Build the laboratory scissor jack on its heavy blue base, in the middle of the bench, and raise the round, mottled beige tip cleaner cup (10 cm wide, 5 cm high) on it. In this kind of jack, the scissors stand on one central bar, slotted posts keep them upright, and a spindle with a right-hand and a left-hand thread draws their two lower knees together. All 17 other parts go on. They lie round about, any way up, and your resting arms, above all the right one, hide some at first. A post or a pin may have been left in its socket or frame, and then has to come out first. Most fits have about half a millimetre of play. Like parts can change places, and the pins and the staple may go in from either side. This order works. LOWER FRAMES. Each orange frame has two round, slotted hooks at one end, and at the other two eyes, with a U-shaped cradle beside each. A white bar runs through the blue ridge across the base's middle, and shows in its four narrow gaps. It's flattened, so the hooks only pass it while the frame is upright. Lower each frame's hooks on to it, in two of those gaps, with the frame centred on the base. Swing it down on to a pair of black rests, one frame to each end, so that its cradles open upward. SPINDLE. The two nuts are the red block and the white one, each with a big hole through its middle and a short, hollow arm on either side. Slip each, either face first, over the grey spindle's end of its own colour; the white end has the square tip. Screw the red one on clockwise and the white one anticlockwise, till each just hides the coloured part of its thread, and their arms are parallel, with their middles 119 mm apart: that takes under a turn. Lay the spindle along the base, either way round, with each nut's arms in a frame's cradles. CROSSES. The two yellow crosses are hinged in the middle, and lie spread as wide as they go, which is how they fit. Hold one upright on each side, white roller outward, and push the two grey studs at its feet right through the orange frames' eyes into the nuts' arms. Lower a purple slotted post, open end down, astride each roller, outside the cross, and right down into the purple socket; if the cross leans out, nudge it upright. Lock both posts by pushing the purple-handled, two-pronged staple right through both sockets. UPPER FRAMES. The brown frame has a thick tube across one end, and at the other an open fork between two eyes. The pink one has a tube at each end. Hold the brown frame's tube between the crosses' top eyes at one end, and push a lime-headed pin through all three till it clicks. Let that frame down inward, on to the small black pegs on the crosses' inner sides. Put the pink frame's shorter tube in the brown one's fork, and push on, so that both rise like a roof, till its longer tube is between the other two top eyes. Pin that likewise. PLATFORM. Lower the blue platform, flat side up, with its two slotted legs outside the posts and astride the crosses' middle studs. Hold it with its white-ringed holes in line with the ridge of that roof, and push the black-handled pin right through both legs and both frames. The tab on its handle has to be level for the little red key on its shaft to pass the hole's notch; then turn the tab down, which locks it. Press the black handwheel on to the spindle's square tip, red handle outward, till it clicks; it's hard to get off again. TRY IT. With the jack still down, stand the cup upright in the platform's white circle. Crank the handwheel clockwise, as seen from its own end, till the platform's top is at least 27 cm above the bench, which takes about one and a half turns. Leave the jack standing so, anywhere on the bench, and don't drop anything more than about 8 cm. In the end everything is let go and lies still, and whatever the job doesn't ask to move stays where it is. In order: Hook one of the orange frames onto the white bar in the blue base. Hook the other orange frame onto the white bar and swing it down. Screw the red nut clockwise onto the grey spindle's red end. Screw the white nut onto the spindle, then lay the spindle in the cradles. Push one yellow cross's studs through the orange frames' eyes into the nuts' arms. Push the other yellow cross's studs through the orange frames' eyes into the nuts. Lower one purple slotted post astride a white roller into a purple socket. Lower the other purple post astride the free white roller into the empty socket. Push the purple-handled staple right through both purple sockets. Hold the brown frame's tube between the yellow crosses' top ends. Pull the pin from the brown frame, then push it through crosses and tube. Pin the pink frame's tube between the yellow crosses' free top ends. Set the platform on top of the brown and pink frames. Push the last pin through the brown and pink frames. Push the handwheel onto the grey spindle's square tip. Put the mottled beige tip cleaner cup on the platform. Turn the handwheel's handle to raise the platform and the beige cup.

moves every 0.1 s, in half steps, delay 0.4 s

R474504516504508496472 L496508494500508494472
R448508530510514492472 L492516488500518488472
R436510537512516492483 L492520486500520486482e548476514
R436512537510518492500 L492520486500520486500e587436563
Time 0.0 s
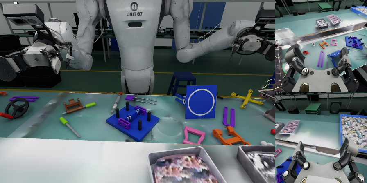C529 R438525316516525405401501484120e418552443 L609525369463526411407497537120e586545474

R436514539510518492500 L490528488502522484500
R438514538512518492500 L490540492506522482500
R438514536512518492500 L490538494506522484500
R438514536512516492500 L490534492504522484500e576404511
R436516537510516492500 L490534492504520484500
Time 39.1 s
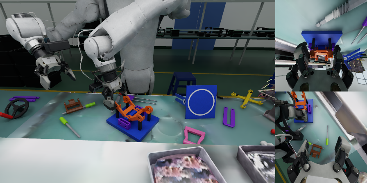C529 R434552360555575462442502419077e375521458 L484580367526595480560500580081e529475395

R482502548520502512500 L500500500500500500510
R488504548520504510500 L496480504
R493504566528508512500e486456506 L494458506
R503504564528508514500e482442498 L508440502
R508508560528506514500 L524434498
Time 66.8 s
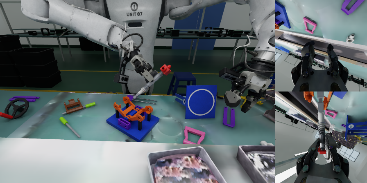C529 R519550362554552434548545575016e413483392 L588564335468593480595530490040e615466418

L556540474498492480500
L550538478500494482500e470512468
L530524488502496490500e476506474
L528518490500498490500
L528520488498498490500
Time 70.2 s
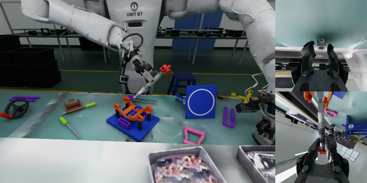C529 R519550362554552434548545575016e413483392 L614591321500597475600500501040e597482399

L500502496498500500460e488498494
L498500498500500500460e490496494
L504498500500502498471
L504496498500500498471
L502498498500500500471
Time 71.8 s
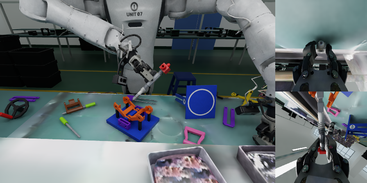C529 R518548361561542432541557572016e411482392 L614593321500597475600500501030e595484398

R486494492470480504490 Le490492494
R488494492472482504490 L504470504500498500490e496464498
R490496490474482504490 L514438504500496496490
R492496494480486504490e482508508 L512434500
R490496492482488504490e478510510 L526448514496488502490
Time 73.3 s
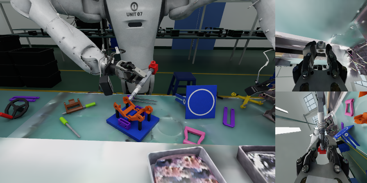C529 R512543357588507453509595531016e403480397 L631572332508596472595502532030e607462410

R492494490482488504490 L530484540498476504490
R494494492480488506490 L526484542498476506490
R494492496474482508490 L530482554498468506490
R494494494482488506490e492504504 L522488540498476504490
R494496494482488506490e490506506 L516488540498476506490
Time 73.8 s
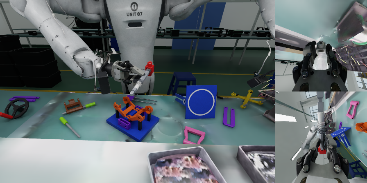C529 R510542355593504463501599514016e401480398 L641566342512595472585504553030e613457420

R492492496476482506490 L522484556498466508490
R490490492470480510490 L521486568500462508490
R492490490470480512490 L513488566500462510490
R492492492470478512490e498498502 L505490564498462512490
R490492492470480512490e494504502 L501492564500462512490
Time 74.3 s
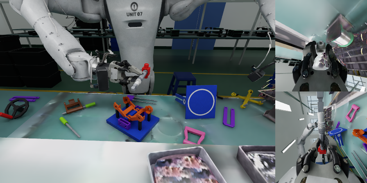C529 R509541355597504476494600493016e400479398 L647563354515596475568508573030e618454431

R490490488470482510490 L492496562500464512490
R492490490470480512490 L488496560500464512490
R494488490470480512490 L478500560502464516490
R492488492470480512490e498498502 L474500556502466516490
R490492492470480514490e494502502 L468502554502466516490
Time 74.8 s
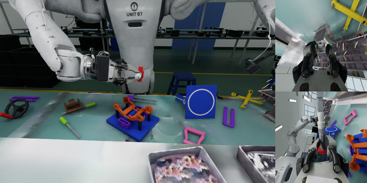C529 R506539353599511493487593465016e401478398 L649560370515597480540513591030e623451444

R492488488470482512490 L464502552502466516490
R492488490470482512490 L458504548504466518490e486470512
R494488492470482514490 L454504546504466520490e484470506
R492488492470482514490e500494502 L450506542504468520490
R494486490470482514490e496500502 L444506540504468520490
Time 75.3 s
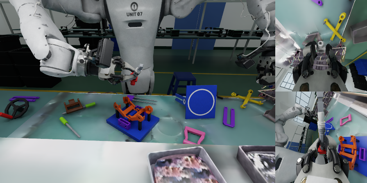C529 R503538352597524507485578439016e401476398 L641560384506599484508515599030e623448453

R492488488472484512490 L438506532504470522490
R492490490472482514490 L434506527504470524490
R492488492470482514490 L432504521502470524490
R494486492470482514490 L430504519502472524490
R498488494482490508490e496502502 L458504514502482516490
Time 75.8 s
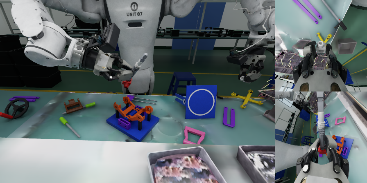C529 R500536350591539514488557419016e402473398 L626561392491599487477510597030e620443455

R500488494484490508490e494506502 L458502510502484516490
R494494494478486510490 L438500506502478522490
R498492494482490508490 L452502506502484516490
R498488494482490508490 L452502504502484518490
R496490496476486512490 L436500501502478524490
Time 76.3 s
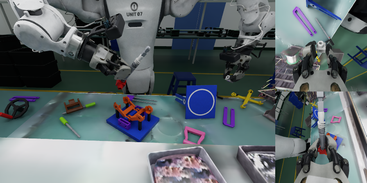C529 R498535348583553516494537407016e403470398 L611562395475596485457503590030e620442457

R500488496482490508490 L448500502502484518490
R500488496482490508490 L448500500502484518490
R496492494478486512490e496500502 L436498495502480524490
R500490496482488510490e496502502 L446498496502486520490
R498490496482490508490 L448496494500486520490
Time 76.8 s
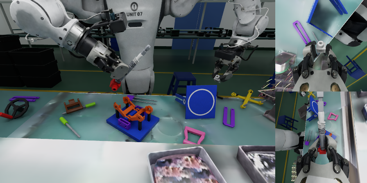C529 R496534347576563514501520402016e402469399 L596561394462590481446494584030e621444457

R494494496478488512490 L436494491500482524490
R498490496482490508490 L444496494502484522490
R498488496482490508490 L446494490502486522490
R496490494478488512490 L438490484502484526490
R498488496480488510490 L446492488502486522490
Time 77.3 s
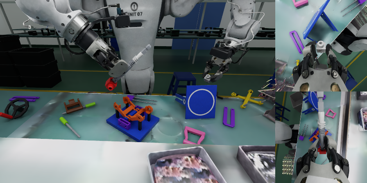C529 R494533345567573509511502401016e402468399 L581559391448581475437483576030e623447457

R498490496480488510490 L446492488502488522490
R496492496478488512490 L438488484500486526490
R498490496482490508490 L448490488500488522490
R498488496482488510490 L448490488502488524490
R494490494478486514490e506474506 L440486480502486528490
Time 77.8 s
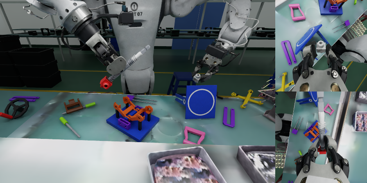C529 R492532344559581502521487403016e402465400 L567557387436570468434471569030e626454457

R498490496482490510490e508472506 L450488486502488522490
R496492496482490512490 L450486486502488524490
R492494494478486516490 L442482480502488530490
R498494498482490510490 L454488486502492524490
R498492498482490510490 L456488484502490524490
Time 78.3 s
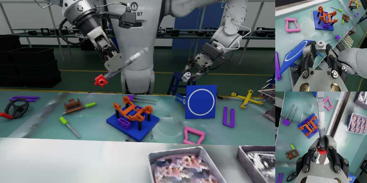C529 R490530342551586493533473409016e402462401 L553553382426555461435458563030e629465457

R492492494476486516490e508468512 L448482478504486528490
R496490494482490510490e510466510 L460486486504492522490
R494492496482488512490 L456484486502494524490
R490494492476486518490 L446478478502490532490
R498494498484490510490 L462486486504492524490
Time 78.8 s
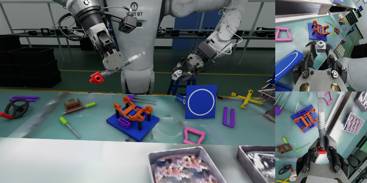C529 R488529340541589481546462419016e402458403 L539547376420537453441444558030e630479457

R496494498482488512490e512470512 L464486486504492524490
R492492494476486516490e514462516 L452480478504490532490
R490490494472484520490 L442474478504492538490
R490490492472482520490 L444476480504492538490
R490492494474482522490 L446478482506492538490
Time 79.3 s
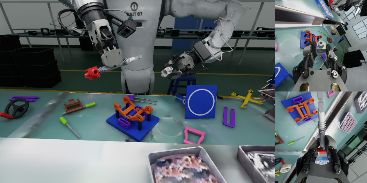C529 R486528339534589470558456431016e404452405 L529542372416519449451433556030e628496457

R490492494474484522490e518466514 L446478486508494538490
R492492494474484522490e522462516 L446480488508496540490e446584500
R488490492474482522490 L446484490508498540490e440582502
R494494496484490512490 L450494492510500536490
L456500496512500532490
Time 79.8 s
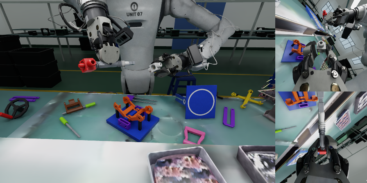C529 R484526337523585453575454453016e406446408 L515534366419492443472419552030e620517457

Re512486506 L466502496510500524490
Re514484508 L472508496508502514490
L476510494506502510490
L478510494504502508490
L482510496504502506490
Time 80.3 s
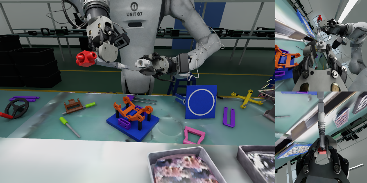C529 R482525336519581445582456463016e408442410 L504531364425472440496412547030e608533456

L484510498504502504490
L484510498504502504490
Re510488506 L484510498504504506490
Re512486506 L484508498504504506490
L488508500504502504490
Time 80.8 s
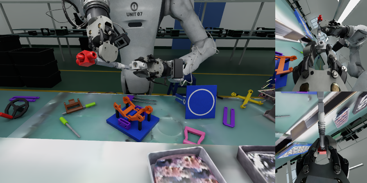C529 R482524336519581445583457464016e409440411 L500532361427469440501411545030e602537454

L492506504
L496504504
L496504504
L496504504
L496504502
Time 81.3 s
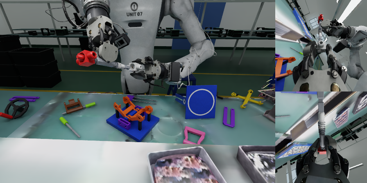C529 R482524336519581445583457464016e410439411 L498533360427467440504411545030e600539453

hold
hold
hold
hold
L500502496500502498490
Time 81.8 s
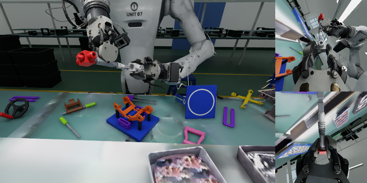C529 R482524336519581445583457464016e411439411 L498533361427467440505410544030e600539453

L498504494500504498490
L500502494
L498500496
L488492486
L480486474
L486488480
L488490482
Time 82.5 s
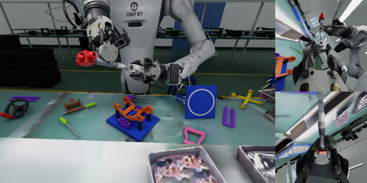C529 R482524336519581445583457464016e411439411 L497534360426468441505410544030e599539451

L486490480
L486488482
L492492488
L494494490
L494494488
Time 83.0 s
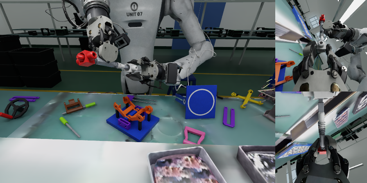C529 R482524336519581445582456464016e411439411 L494531355425468442505410543030e597540448

L492494490
L492494490
L492492488
L494494488
L496496492
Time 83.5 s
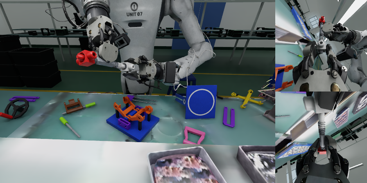C529 R482524336519581445582456464016e411439411 L492530352425468442505410543030e594541445

L498498496
hold
hold
hold
L500498500502498498490
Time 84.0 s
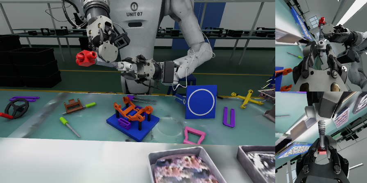C529 R482524336519581445582457464016e411439411 L490529350425468442505410544030e593541443

L498498500
L498494502
L498498500
L496496496
L492494492
L492496492
L494496490
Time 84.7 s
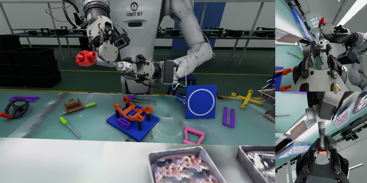C529 R482524336519581445583457464016e411439411 L490529350426469441504410543030e593541443

L492494490
L492494492
L496496496
hold
hold
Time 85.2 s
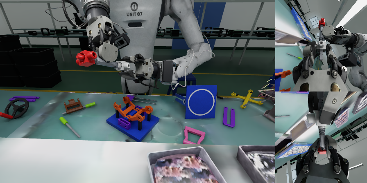C529 R482524336519581445583457464016e411439411 L488528348426469441504410543030e592541442

hold
L498498500510504510490
L496498500518510522490
L498498500518514528490
L498500500518514528490
L498498500518514528490
L498498500518514528490
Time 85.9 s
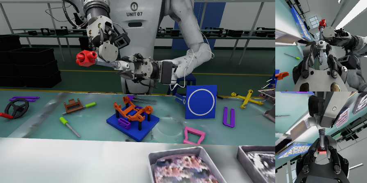C529 R482524336519581445583457464016e411439411 L488527347426467441512408536030e590542441

L498498500518514526490
L498498502518514526490
L498498502518514528490e474512508
L496498502518514528490e472514508
L496496502518512528490
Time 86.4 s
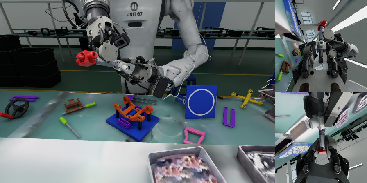C529 R482524336519581445583457464016e411439411 L488527347428458444540410516030e586544441

L496496502518514528490
L496496502518514528490
L496496502518514528490
L496496504518514528490
L496496504518514528490
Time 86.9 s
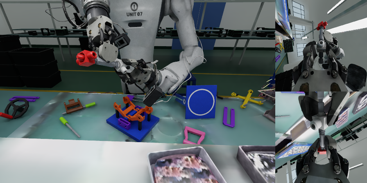C529 R482524336519581445583457464016e411439411 L488527347433451444563422494030e580546442

L496496504518516528490
L498496504518516528490
L498494504518514528490
L496494504518514528490
L496494504518514528490
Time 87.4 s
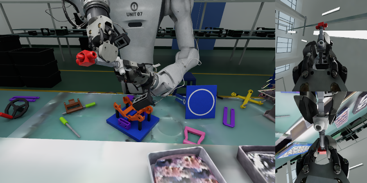C529 R482524336519581445582457464016e411439411 L488527346440445443578444472030e575548443

L498494504516514528490e468508516
L498494504516514530490e468508518
L498494504518514530490
L498492504518514528490
L498492504518514528490
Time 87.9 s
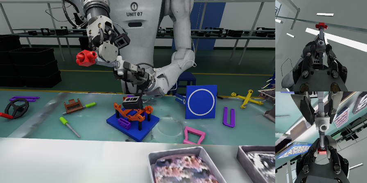C529 R482524336519581445582456464016e411439411 L488527346447441440584471454030e569550445

L498492504518514530490
L498492504518514530490
L500492504518516530490
L500492504516516530490
L500490504516514528490
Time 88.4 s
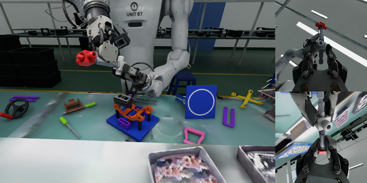C529 R482524336519581445582456464016e411439411 L488527346455440434581503441030e564551449

L500490504518514528490
L500490504518514530490e476502524
L500490504518512530490e474502524
L502490502518512530490
L500490504516514530490
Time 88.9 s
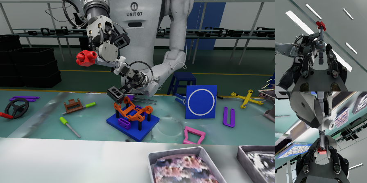C529 R482524336519581445582457464016e411439411 L488528346461441429568534435030e559552453

L502490504516514530490
L502490502516514528490
L502490502516514528490
L502490502518514530490
L504490504518514530490
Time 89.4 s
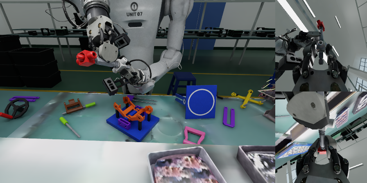C529 R482524336519581445582457464016e411439411 L488528346467445423547561436030e555552458

L504490504516512528490
L504490504508506516490
L504490502500502506490
L504490502
L504490502
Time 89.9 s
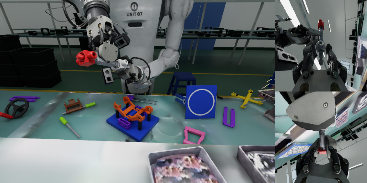C529 R482524336519581445582457464016e411439411 L488528346470452418521581445030e553552462

L504490502
L504490502
L502490502
L502492502
L502494502
L500494500
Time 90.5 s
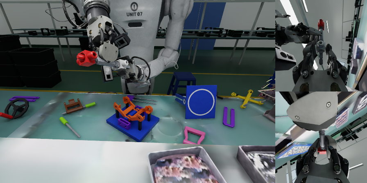C529 R482524336519581445582456464016e411439411 L488528346470452417519582446030e552552463

R496502498 L500496500
R496502498
R496502498 L500496500500500500514
R496502500 L500498500500500500512
R496502500 L500500500500500500509
L496510498
L496510498
L498508500
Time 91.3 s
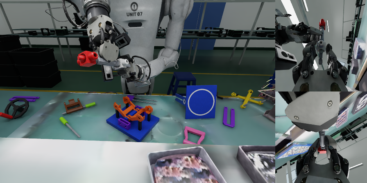C529 R482524336519581445582456464016e411439411 L489525346471450418518581444040e552552463

L498508500
L508514516
L520520532
L530526548
L536528556
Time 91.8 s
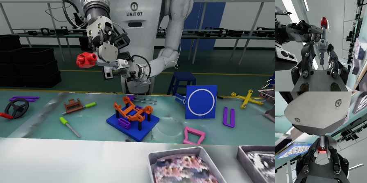C529 R482525336518581445583457464016e411439411 L488526346471451418518581444041e553552464

L522520536
R504510504502488506490 L530512530502500492500
R506522510506476510490 L546506538500498486500
R504524510506480508490 L546510534500498486500
R506528512506478510490e516496496 L550502526498498478500
